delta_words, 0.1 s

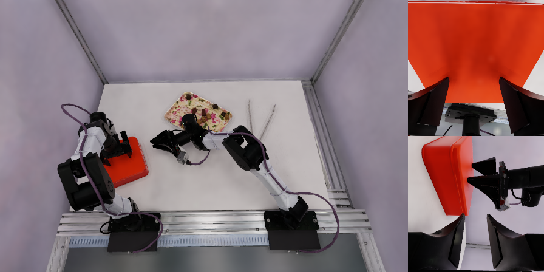R -229 870 462, -88 7 -47, -7 -100 -2, 40. L -380 888 404, -8 98 17, 92 1 39, 88. Camera 966, -2 87 50, 100 2 0

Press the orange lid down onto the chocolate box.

R left 1 up 1 tipaway 0 open 1 L up 10 away 6 tipaway 1 open 1
